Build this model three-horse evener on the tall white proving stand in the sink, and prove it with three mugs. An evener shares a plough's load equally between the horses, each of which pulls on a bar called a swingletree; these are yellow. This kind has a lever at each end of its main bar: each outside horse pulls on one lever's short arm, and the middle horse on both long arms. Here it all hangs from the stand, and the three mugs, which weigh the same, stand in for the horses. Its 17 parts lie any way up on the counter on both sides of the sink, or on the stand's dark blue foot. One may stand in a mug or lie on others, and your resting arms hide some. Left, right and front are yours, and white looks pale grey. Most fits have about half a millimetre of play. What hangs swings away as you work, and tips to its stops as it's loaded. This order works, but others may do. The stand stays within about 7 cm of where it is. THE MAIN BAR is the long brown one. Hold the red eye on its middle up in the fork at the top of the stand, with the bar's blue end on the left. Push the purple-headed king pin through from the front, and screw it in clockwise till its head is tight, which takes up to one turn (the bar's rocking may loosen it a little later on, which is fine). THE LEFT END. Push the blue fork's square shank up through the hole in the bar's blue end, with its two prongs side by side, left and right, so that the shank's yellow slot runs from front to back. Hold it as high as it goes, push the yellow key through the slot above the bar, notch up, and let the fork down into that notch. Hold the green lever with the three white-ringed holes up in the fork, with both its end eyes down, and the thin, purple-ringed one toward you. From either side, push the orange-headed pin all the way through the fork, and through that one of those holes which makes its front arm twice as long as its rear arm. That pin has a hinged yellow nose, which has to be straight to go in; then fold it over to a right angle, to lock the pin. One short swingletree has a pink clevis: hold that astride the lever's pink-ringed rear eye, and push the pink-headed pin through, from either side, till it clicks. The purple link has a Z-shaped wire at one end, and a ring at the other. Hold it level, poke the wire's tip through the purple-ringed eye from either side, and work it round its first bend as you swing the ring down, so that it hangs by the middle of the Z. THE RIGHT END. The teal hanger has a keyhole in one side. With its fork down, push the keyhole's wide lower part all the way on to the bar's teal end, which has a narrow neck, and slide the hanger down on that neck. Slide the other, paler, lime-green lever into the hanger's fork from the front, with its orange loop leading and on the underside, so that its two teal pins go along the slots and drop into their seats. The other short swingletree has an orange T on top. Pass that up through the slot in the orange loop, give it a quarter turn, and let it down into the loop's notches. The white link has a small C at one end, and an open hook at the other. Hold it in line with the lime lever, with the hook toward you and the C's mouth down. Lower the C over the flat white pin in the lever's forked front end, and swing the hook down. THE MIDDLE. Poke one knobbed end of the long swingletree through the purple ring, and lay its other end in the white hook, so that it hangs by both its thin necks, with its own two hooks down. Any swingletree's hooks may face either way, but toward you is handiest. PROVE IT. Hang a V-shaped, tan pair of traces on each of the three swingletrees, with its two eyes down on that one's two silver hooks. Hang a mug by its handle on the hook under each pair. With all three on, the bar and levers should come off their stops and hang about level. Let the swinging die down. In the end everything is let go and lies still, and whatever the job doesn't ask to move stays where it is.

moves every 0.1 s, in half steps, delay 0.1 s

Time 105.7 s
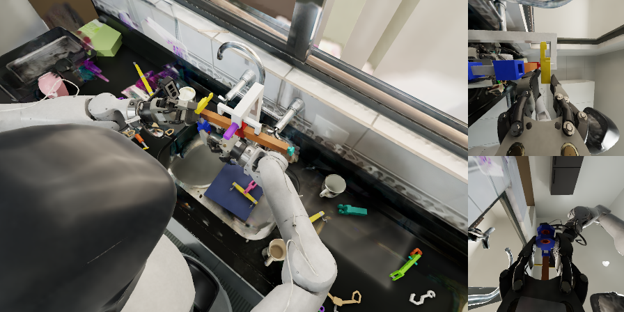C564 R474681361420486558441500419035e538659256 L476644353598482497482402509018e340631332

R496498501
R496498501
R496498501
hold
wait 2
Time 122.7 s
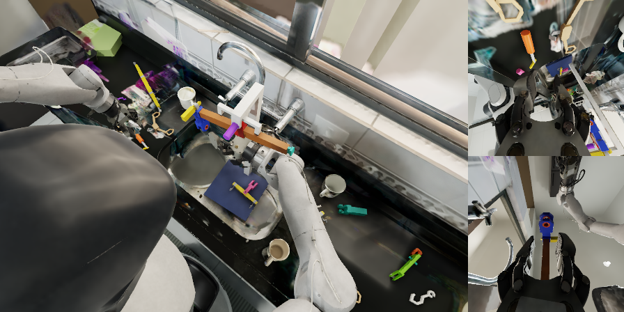C564 R482673355419490557442500418045e546658247 L409714380543590494572470563029e355603336

L475536516491496521500e538514532
L488520511495498511500
L490516507494500509500
L487518507494498512500
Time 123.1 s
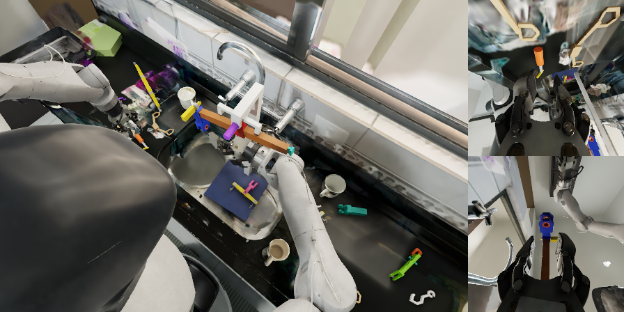C564 R482673355419490557442500418045e546658247 L405720383533594490573482566029e360606341

L487518509495498511500
L491514509496500508500
L495510506497500507500
L495508506499500506500
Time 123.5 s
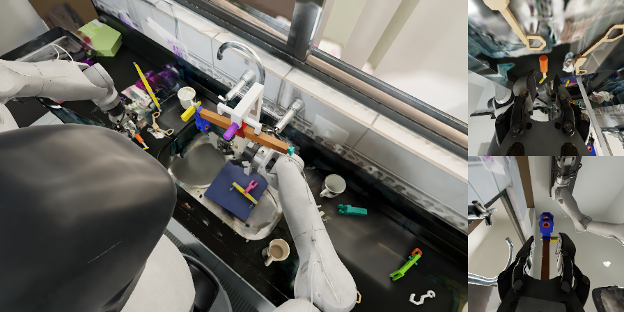C564 R482673355419490557442500418045e546658247 L402723384527595487573489567029e363607344

L494508505499498506500
L495508504497498507500
L496508505496500505500
L498506504
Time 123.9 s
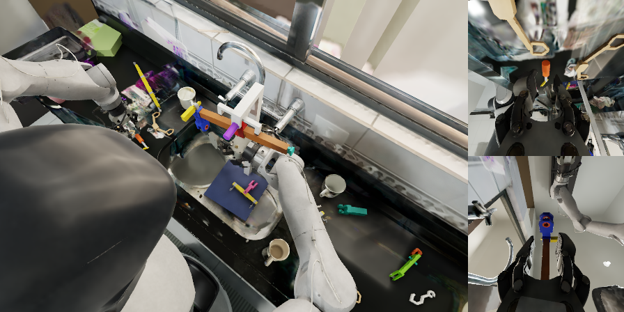C564 R482673355419490557442500418045e546658247 L401725385523596486573493568029e366608345

hold
hold
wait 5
L506518495498500504500
L513536491496500508500
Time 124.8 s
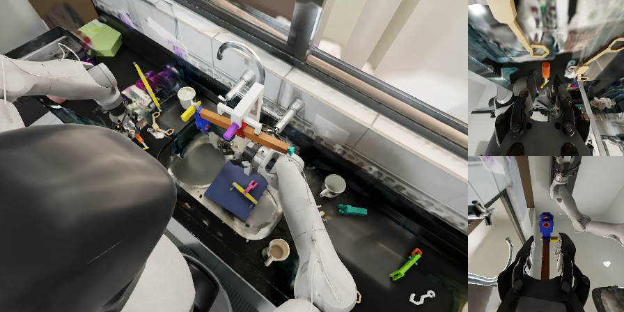C564 R482673355419490557442500418045e546658247 L401726385522596485573494568029e367609346

L511536487497500507500
L504528492
L503516493
L500510497
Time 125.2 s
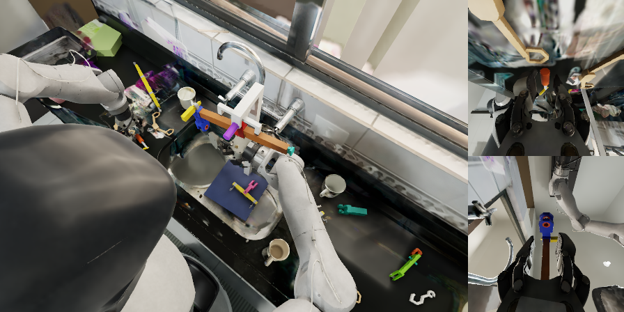C564 R482673355419490557442500418045e546658247 L402732383518597484573497568029e370612349

L502506499
L502506499
L502504499500500500488
L500502500500500500488
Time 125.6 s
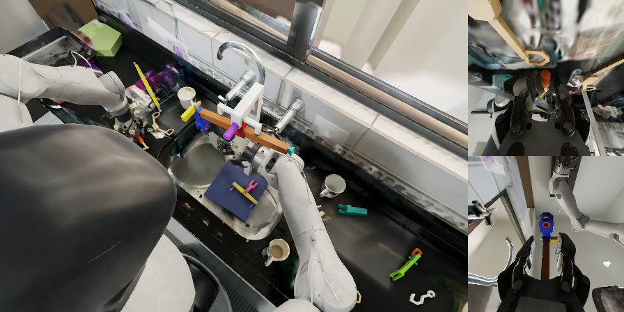C564 R482673355419490557442500418045e546658247 L403733383518597484573498568027e371613349

L500500500500500500492
hold
hold
hold
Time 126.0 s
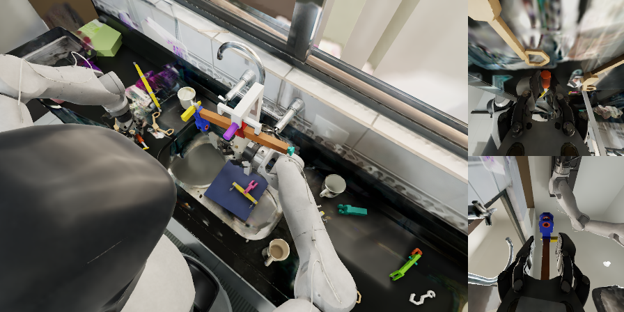C564 R482673355419490557442500418045e546658247 L403734383518597484573498568018e371613349

hold
L500500500500500500483
L500500500500500500483
L500500500500500500484
L500500500500500500484
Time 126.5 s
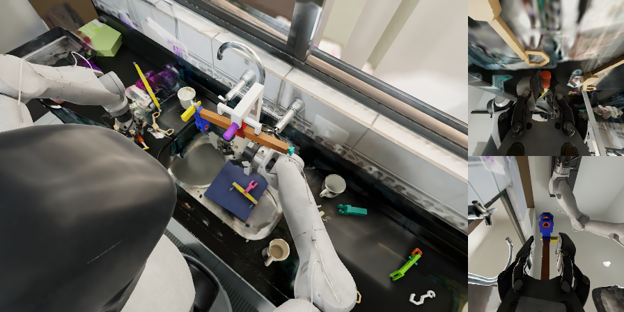C564 R482673355419490557442500418045e546658247 L403734383518597484573498568017e371612349

L500500500500500500484
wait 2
L500480500
L500460500
L501450502
L501450502e502464486
L500470503e507476493
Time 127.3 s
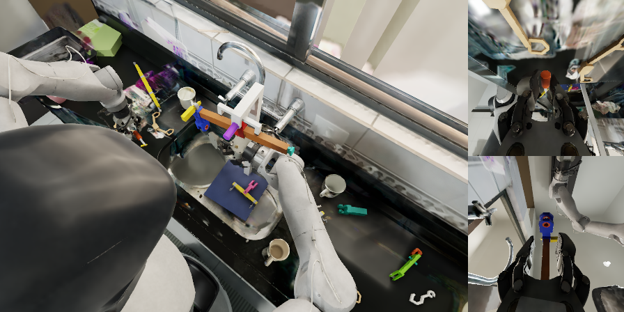C564 R482673355419490557442500418045e546658247 L403726383518597483573498568017e369609347

L497490502
hold
hold
hold
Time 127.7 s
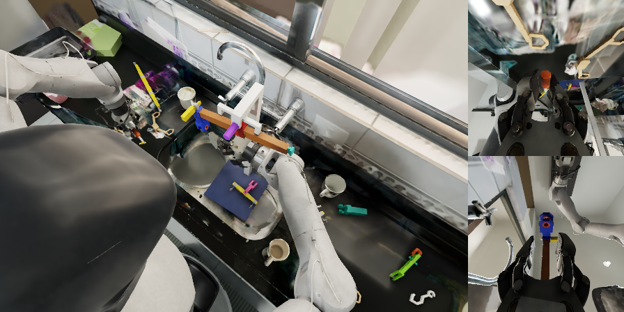C564 R482673355419490557442500418045e546659246 L403723383518597484573498568017e370606346

R486516488499512496485 L528496487509496491490
R474530474501524492485 L554490476517492485490
R471534464499518496490 L556486472514494485490
R474536464499518496482 L556484472514496482490
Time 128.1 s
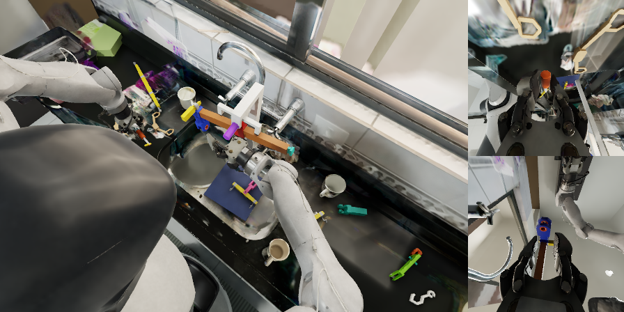C564 R479676353425492566434503425031e548660241 L409723381524597492571488570017e365604343

R474538467501524494483 L562484473519494482490
R470534465499518496489e503534460 L555486470515494484490
R471534470499520496484e498536467 L556484475517494483490
R472532478499526496486 L562482477520494480490
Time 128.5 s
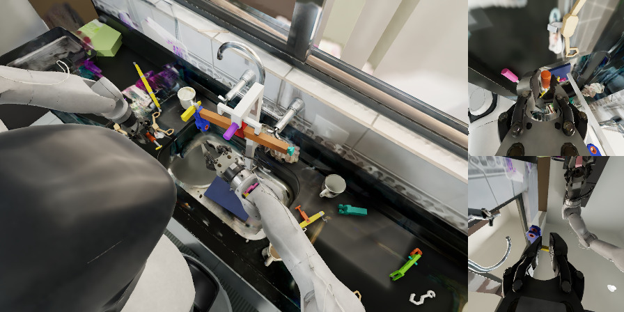C564 R475683348437495577423507437009e550665234 L421720376536593506566470570017e359602338

R472528478496518498495 L549486479514496485490
R469526485497520500500 L551482488515498487490
R470528492498528497500 L559476497523496481490
R465524486494514499500 L544482493514498485490
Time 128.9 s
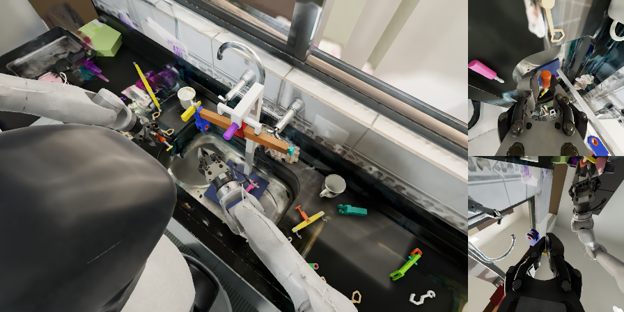C564 R471688346453497588412509453000e549670231 L432716375546586520559453566017e355603336

R464518494496516501500 L540482501515502487490
R472520506494530499500 L555470517525502484490
R462516495496514501500 L541480505515500489490
R463514500497514502500e467536519 L537480507515500487490
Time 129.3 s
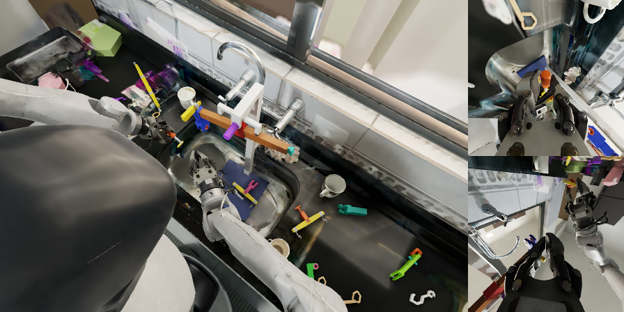C564 R466692346468501595406509468000e544676235 L442711376555577532553438558017e353606336

R474520512497530502500e450548526 L548470519526502481490
R461520511494530509500 L550468511528504480490
R462518515495528511500 L544472506528502480490
R470514524498528514500 L532474497528502480490
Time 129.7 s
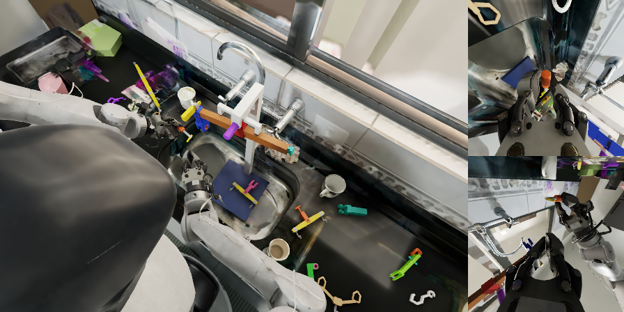C564 R461695348488502599401506488000e534684240 L451705380565562545545422544017e352610338

R473512527498528518500e408564512 L523478488528502480490
R481508531500530517500e398568505 L513482481526502481490
R483514532498530521500 L506486474526502481490
R484508519498516514500 L498488470527502483490
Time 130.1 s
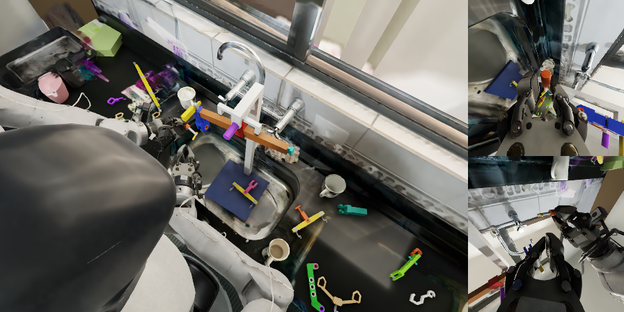C564 R458697355510502599401496510000e518694243 L456698379574540555532408524017e351615339

R490506503497506507500e454530481 L493490466527502483490
Re472522476 L493490466526502481490
R499506498 L494490467526500481490
L494498482513500488490
